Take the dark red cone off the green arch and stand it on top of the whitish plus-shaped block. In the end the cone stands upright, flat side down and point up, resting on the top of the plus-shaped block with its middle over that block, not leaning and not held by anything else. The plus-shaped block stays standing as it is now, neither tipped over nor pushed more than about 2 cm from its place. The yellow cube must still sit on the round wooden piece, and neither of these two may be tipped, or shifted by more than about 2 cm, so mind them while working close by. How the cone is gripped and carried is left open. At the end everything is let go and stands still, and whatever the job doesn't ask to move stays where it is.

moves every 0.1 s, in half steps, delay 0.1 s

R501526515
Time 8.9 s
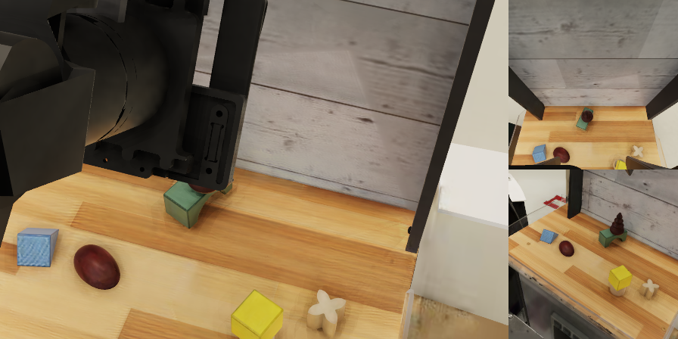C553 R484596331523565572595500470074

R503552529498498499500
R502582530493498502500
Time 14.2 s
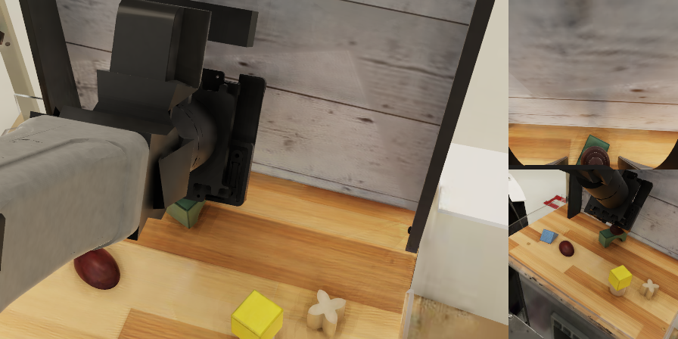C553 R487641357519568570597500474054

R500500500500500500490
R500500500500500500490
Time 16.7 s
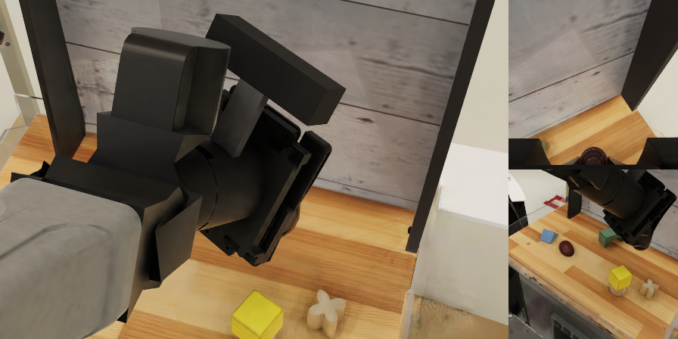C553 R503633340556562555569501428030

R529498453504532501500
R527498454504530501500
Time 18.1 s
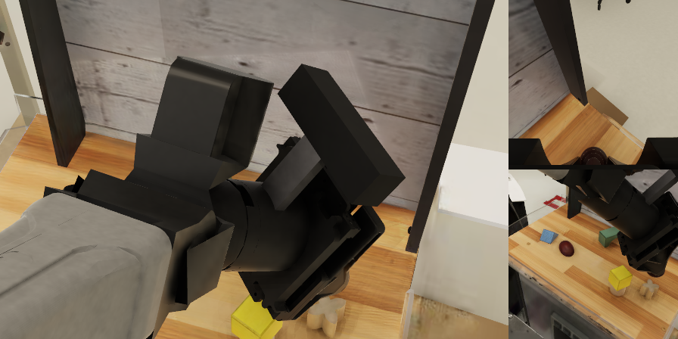C553 R512635328570563534542502409030

R500504487
R500504487
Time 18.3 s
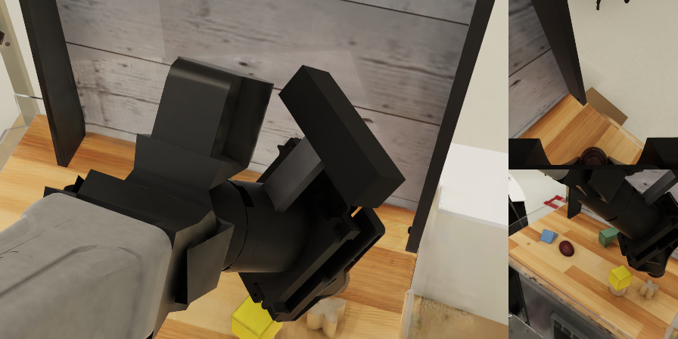C553 R512635328570563534542502409030

R501504490
R501502490
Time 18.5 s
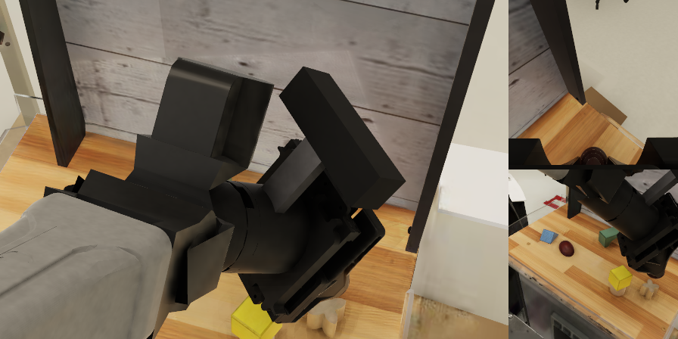C553 R512635328570563533541502409030

R501502492
R498502493
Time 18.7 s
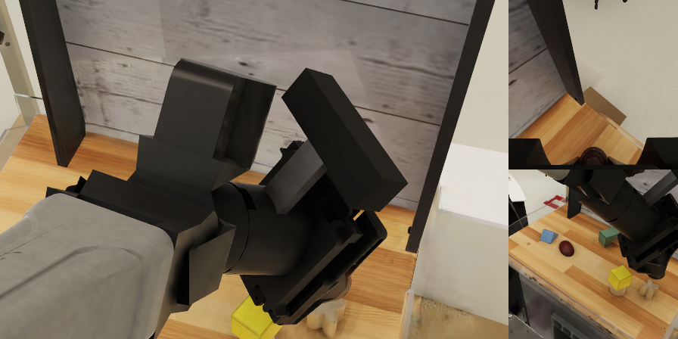C553 R513635327570563533541502409030

R497500497
hold
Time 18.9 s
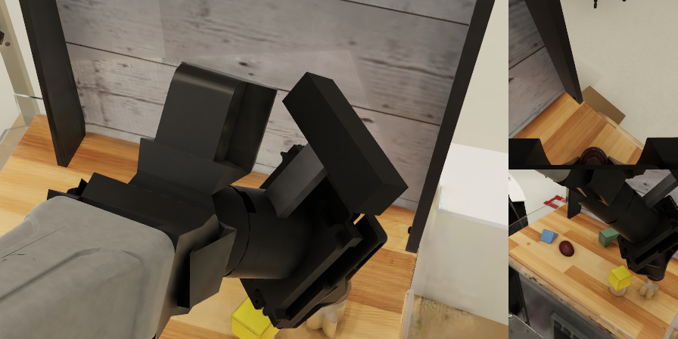C553 R512636327570564532541501409030

R500496500
R500496500
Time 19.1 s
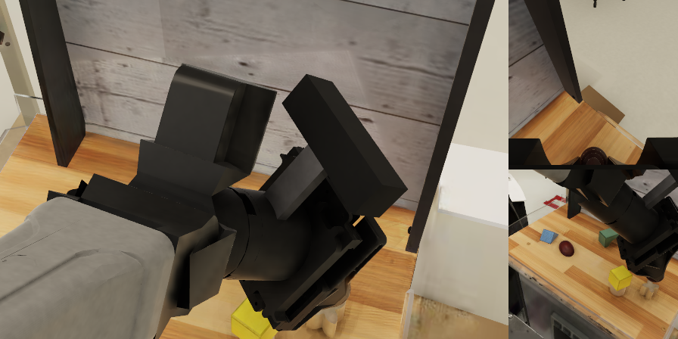C553 R512636326570564532541501409030

R499494502
R499494502
R501496503
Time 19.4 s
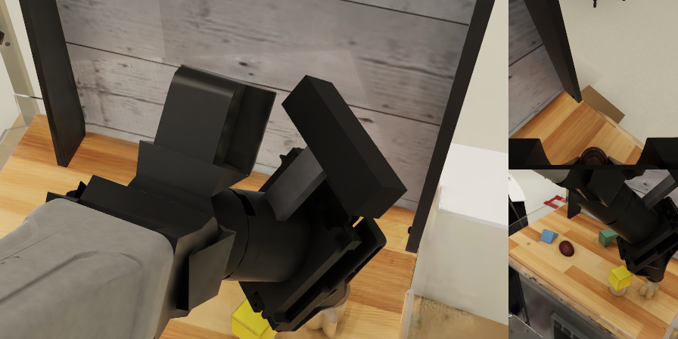C553 R512636326570564532541501409030

hold
hold
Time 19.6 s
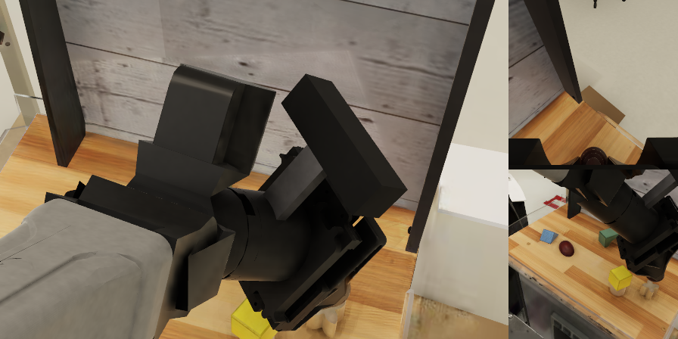C553 R512636326570564532541501409030

hold
R501508503497500501500
R502516501
R502522501494500504500
R502530501492500504500
R502534501492500506500
R502538501489498507500
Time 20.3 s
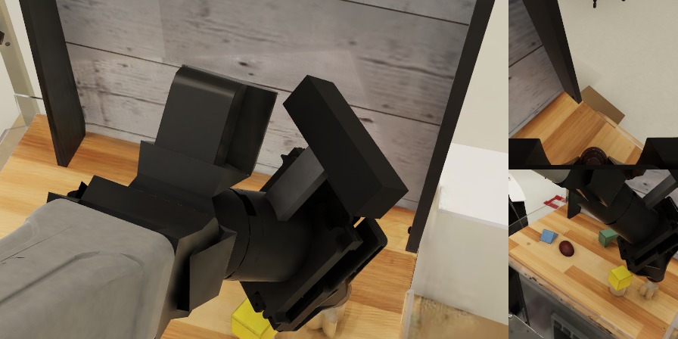C553 R512637326570564532540501408030

R502536501491498507500
R501532503492498506500
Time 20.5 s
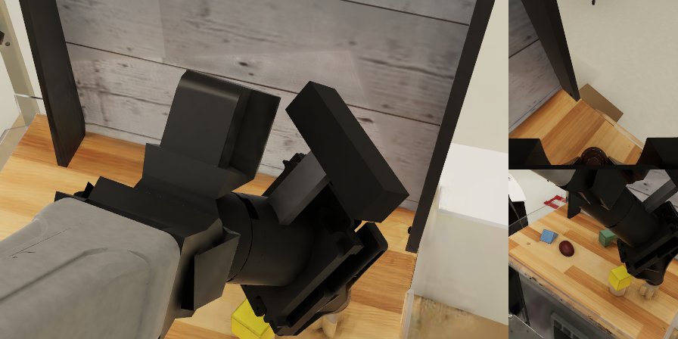C553 R513638326570565530540500408030

R500526506494498504500
R497522508496498505500
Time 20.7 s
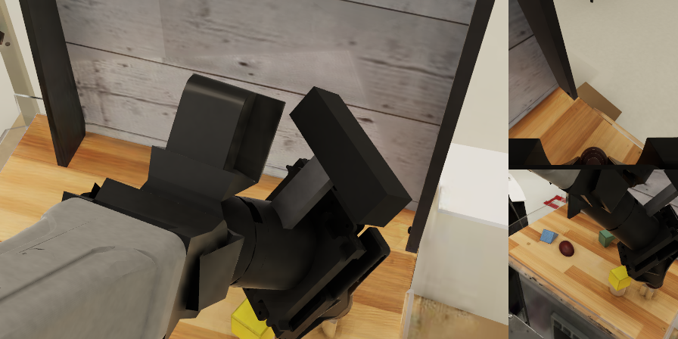C553 R513639325569566529540499408030

R499518508496498505500
R499516508
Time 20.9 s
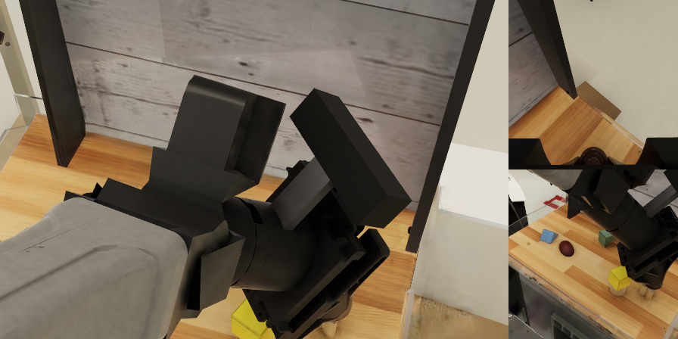C553 R513640325569566529540498408030

R499516508
R499514508
R499510508
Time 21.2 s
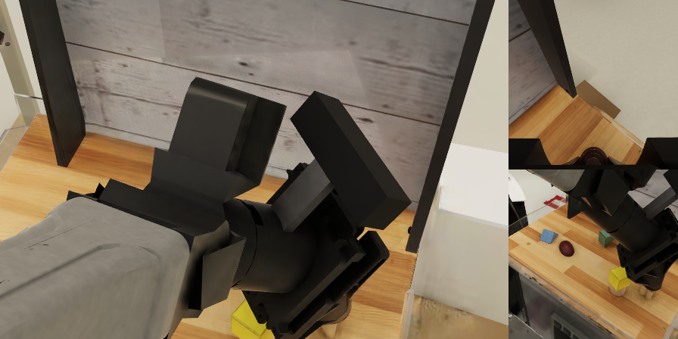C553 R513641325569567528540497408030

R500500511
R499500508
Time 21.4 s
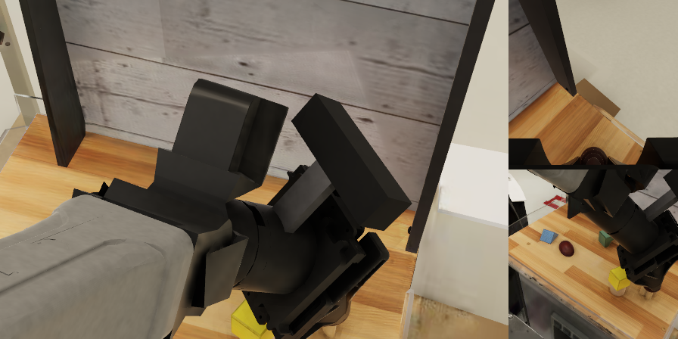C553 R513642325568568528540497408030

R499500504
hold
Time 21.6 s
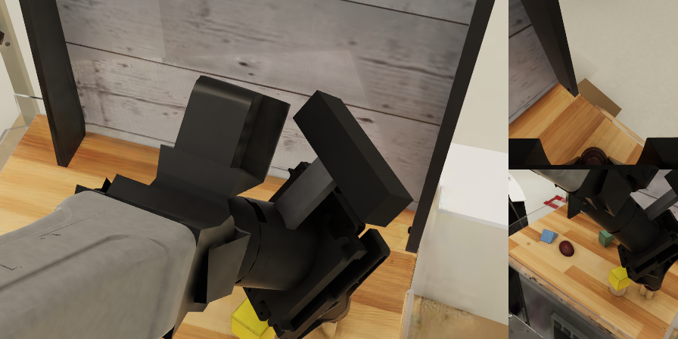C553 R513642326568568528540498408030

hold
hold
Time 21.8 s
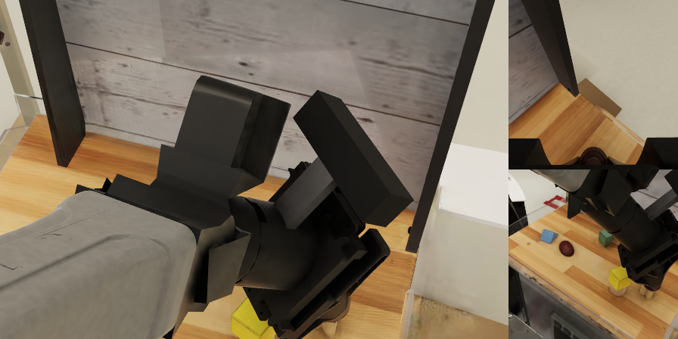C553 R513642326568568528540498408030

R500500500500500500519
R500500500500500500519
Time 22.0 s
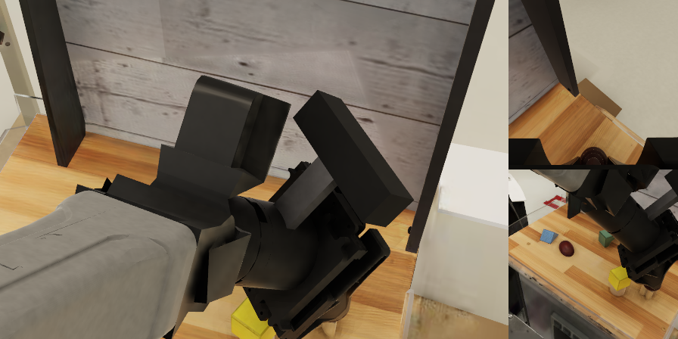C553 R513642326568568528540498409033

R500500500500500500512
hold
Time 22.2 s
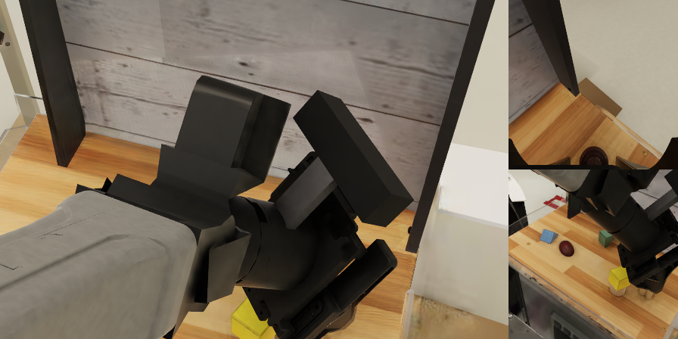C553 R513642326567568528541498409051

hold
hold
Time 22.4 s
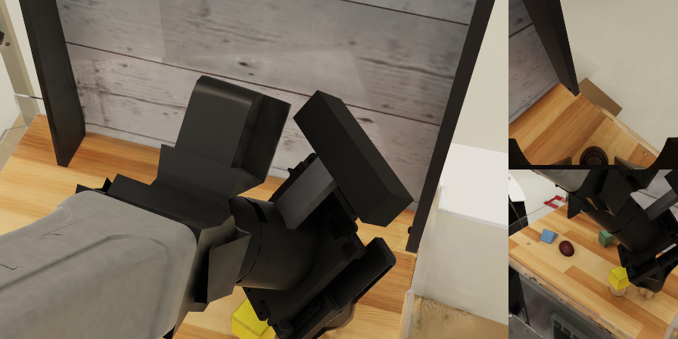C553 R513642326567568529541498409048

hold
R502474501506500494500
R502448501514500490500
R487406494519500488515
R475370487522500484515
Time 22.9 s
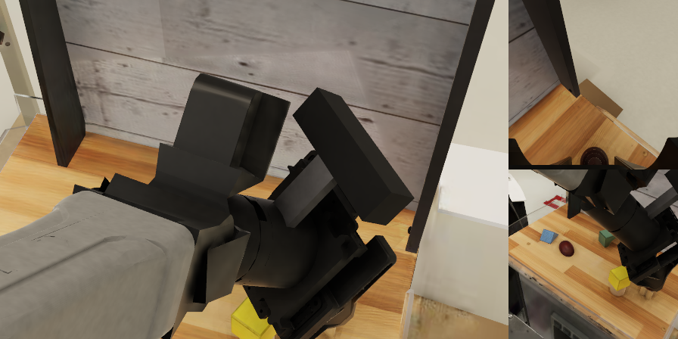C553 R513641326568568529541499409048

R480396491517502487507
R490434503515502488500
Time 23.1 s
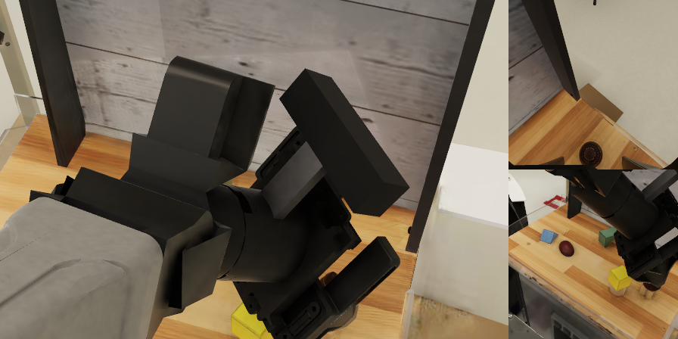C553 R511631324569564533541502409064

R499472502507504492500
R497488497502502494500
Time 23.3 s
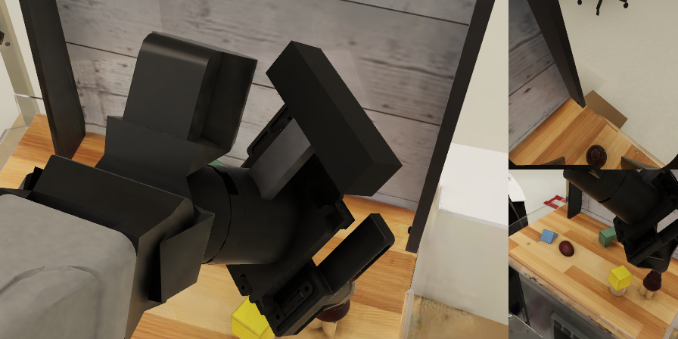C553 R510626325571561535541504409063

R497488497
R497488497
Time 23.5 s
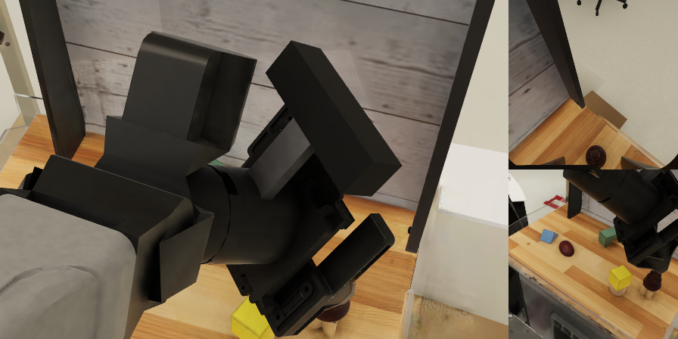C553 R510626325571561535541504409063

R497490497
R499492496
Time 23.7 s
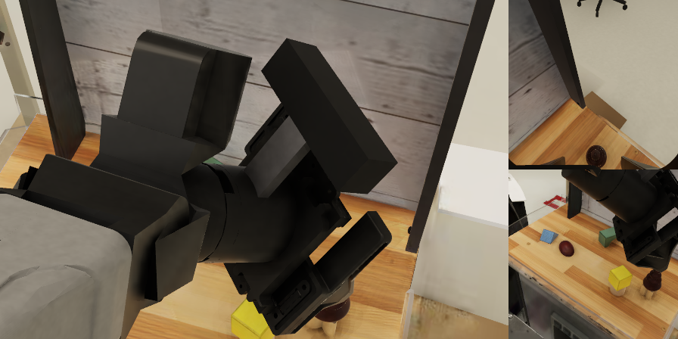C553 R510626325572560535541504409063

R499498496
R499502496
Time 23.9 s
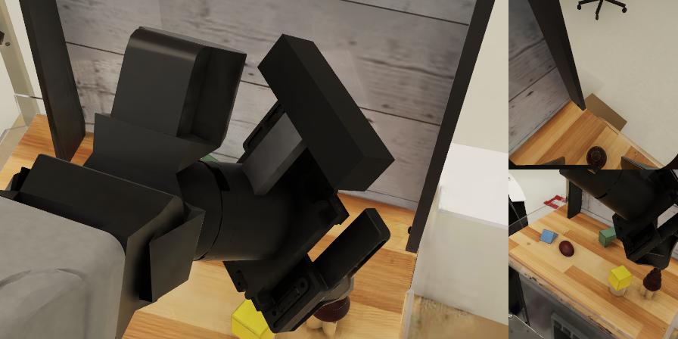C553 R510624325572559535541504409063

R499506497
R497506497
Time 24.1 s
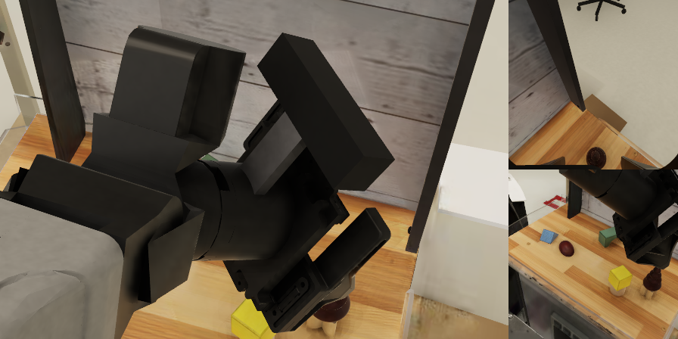C553 R510624325573559535541504409063

R497506497
R498506499
hold
